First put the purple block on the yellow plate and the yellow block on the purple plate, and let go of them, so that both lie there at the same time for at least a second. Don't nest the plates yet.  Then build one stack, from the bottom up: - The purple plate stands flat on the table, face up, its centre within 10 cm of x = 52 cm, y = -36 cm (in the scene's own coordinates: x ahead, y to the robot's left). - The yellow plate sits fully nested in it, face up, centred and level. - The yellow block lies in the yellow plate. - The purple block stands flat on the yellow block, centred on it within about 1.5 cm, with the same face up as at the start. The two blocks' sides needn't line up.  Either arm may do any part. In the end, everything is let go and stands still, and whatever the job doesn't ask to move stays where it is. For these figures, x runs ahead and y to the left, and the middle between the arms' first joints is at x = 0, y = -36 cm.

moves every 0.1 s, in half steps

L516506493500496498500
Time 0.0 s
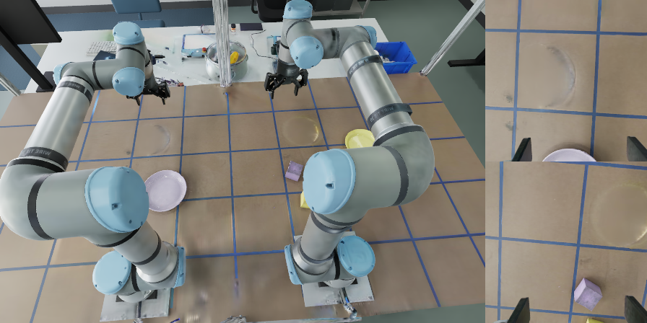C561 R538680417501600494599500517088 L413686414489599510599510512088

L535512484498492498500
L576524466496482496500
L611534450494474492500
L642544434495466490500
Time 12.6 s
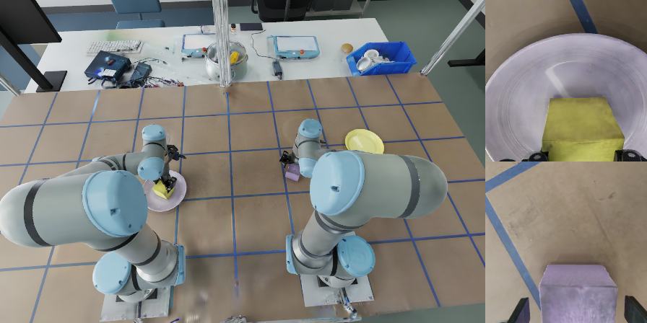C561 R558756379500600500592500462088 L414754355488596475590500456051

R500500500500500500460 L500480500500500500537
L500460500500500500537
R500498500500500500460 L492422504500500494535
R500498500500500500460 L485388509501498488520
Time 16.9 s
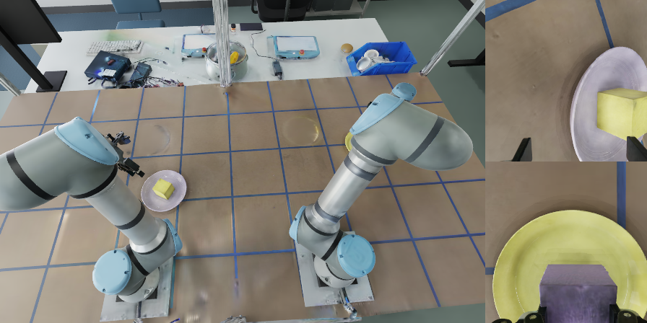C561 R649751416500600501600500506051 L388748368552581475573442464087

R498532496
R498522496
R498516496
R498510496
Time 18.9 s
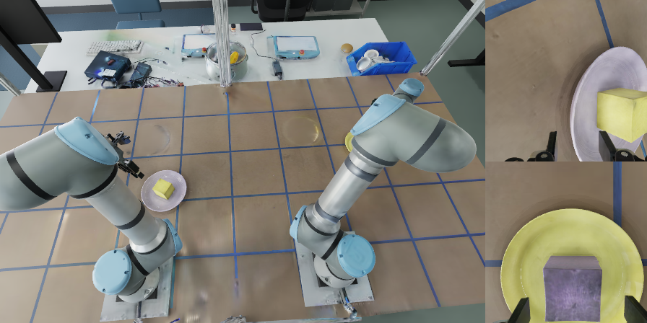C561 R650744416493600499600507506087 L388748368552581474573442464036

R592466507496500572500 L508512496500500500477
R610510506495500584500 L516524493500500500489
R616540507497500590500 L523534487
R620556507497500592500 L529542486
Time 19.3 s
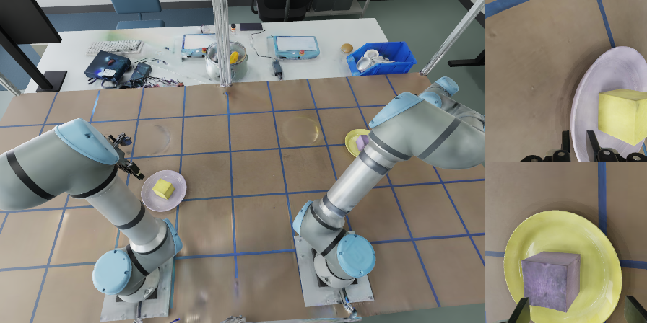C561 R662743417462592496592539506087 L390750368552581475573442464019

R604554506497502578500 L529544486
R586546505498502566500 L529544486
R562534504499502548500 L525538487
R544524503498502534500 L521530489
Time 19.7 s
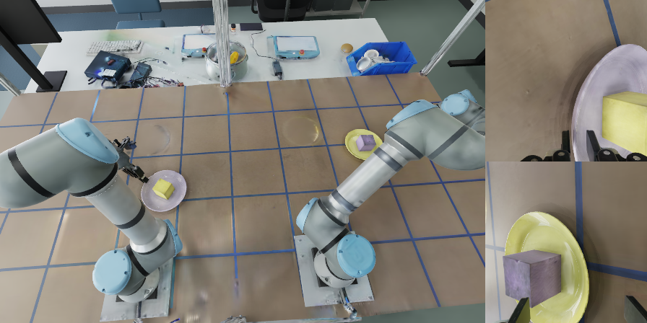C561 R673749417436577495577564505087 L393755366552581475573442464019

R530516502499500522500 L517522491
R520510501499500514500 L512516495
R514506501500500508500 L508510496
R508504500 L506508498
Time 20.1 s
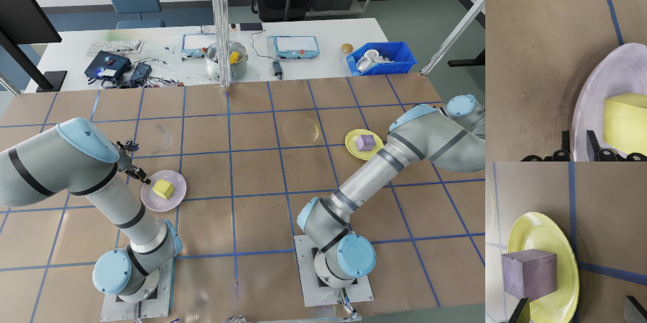C561 R675751418431572495572569504087 L394757365552581475573442464019

R506502500 L504504498
R504500500 L502504498
hold
hold
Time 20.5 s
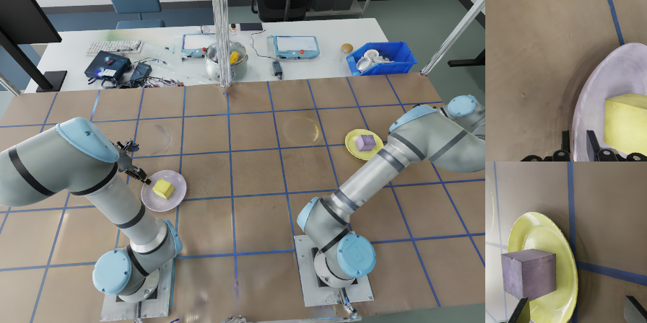C561 R676751418430572495571570504087 L395758365552581475573442464019

hold
hold
hold
L500500500500500500481
L500498500500500500481
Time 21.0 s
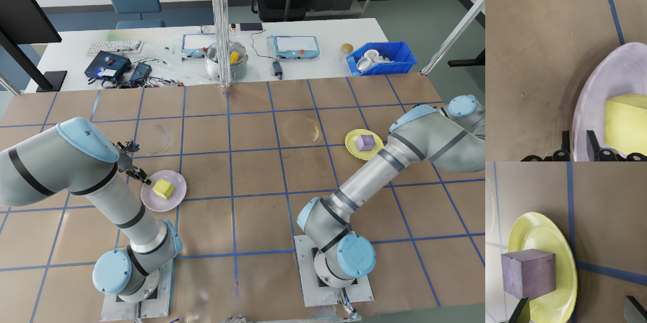C561 R676751418430572495571570504087 L395758365552581475573442464019

L500498500500500500481
hold
L502484502500500500490
L506470504500500500494
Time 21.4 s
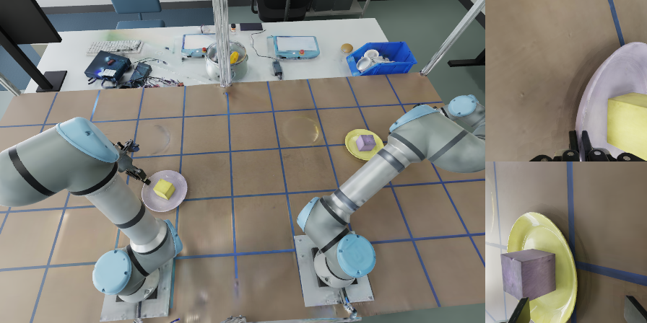C561 R676751418430572495572570505087 L395758365552581474573442464006

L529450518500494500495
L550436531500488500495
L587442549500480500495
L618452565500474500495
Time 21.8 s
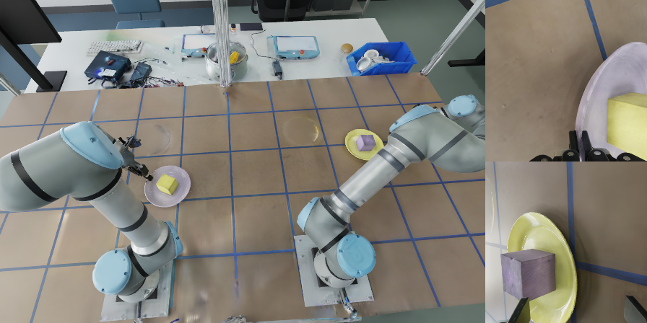C561 R676751418430572495572570504087 L401751368554581476574442468005

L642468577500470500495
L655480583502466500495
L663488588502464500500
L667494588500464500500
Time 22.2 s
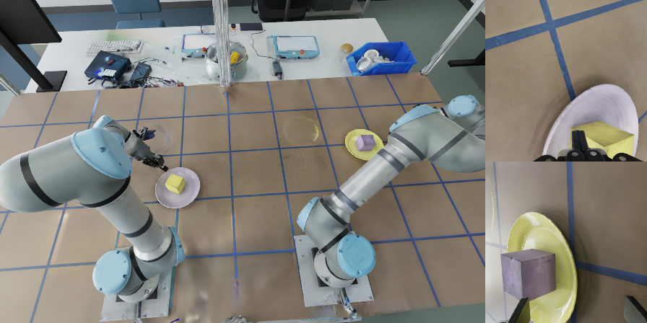C561 R676751418430572495572570504087 L418748378556581484578442478000

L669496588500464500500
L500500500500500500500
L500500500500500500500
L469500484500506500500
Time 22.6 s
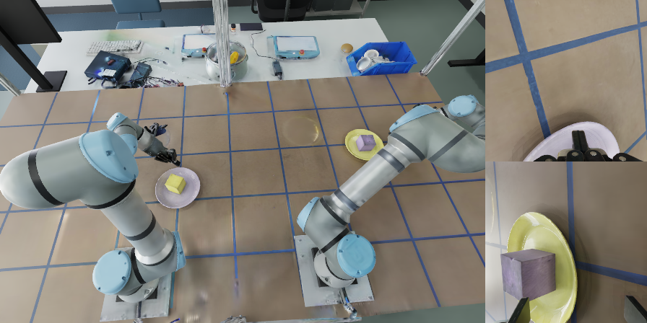C561 R676751418430572495572570504087 L428748383557582488580442484000

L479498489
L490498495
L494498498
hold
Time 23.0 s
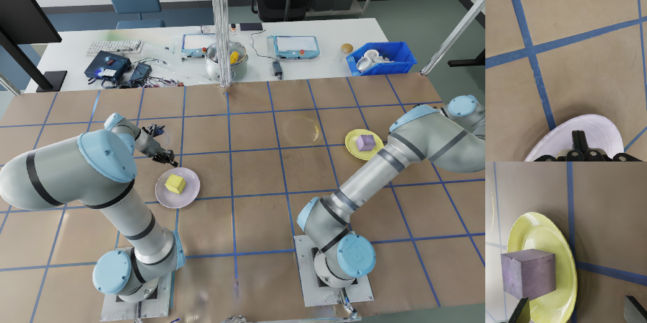C561 R676751418430572495572570504087 L426748382557581488580442483000

hold
hold
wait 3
L490488493500500500540
L483474487500500500540
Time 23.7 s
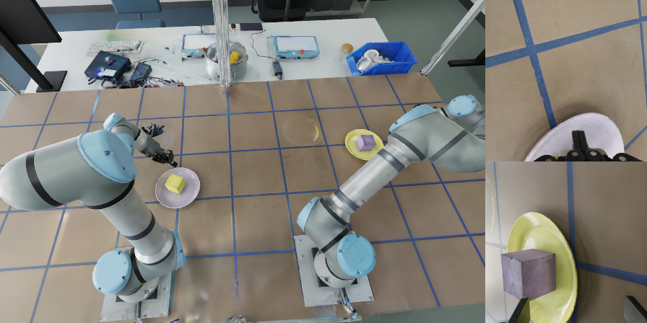C561 R676751418430572495572570504087 L425748382557582488580442483000

L454448469500500500540
L431426452500500500540
L402440432500500500540
L383460417500500500540
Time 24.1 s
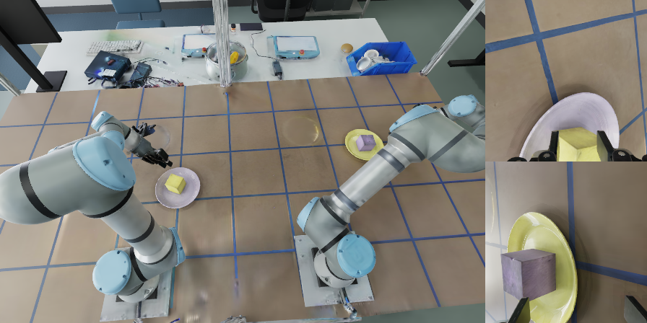C561 R676751418430572495572570504087 L418741377556582488580442483039

L385502417500500500540
L392538422500500498540
L418552437500500498540
L439554452500500498530
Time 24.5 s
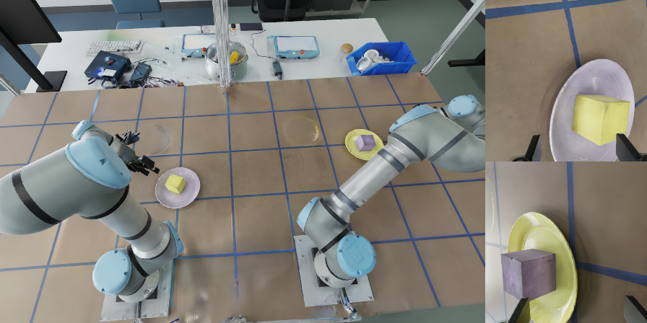C561 R676751418430572495572570504087 L405743368557582488580442482076

L458546467500500500515
L473536476500500500508
L483526485
L491518489
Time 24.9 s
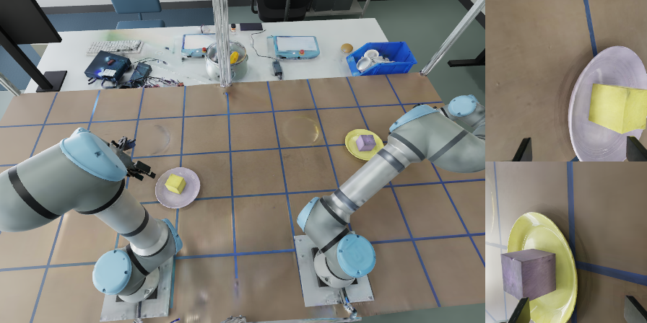C561 R676751418430572495572570504087 L400747365557582488580442482087

L494512494
L498508496
L500506498
hold
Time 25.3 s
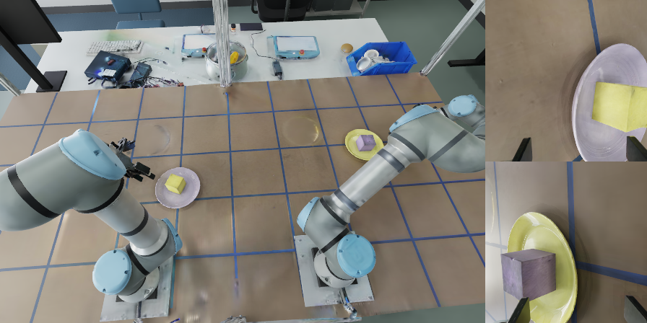C561 R676751418430572495572570504087 L400748364557582488580442482087

hold
hold
hold
hold
hold
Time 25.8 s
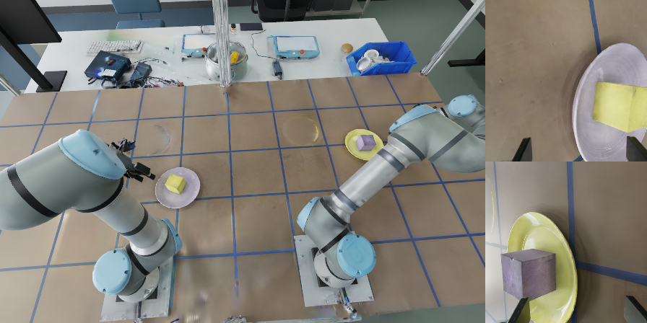C561 R676751418430572495572570504087 L400749364557581488580442482087

L508510498500500500460
L516520499500500500460
L524532497498500500460
L530538498
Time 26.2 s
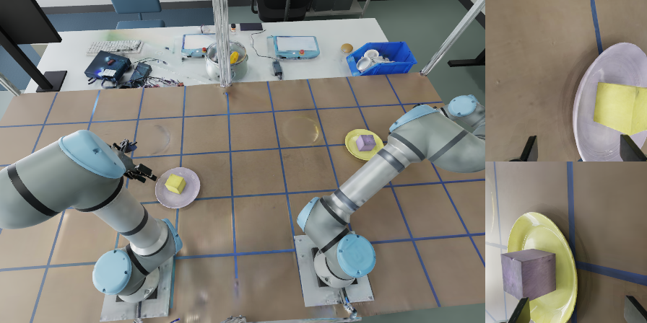C561 R676751418430572495572570504087 L401751364557581488580442483070

L532540496500500500460
L530540496500500500460
L526534496500500500470
L520528495500500500472
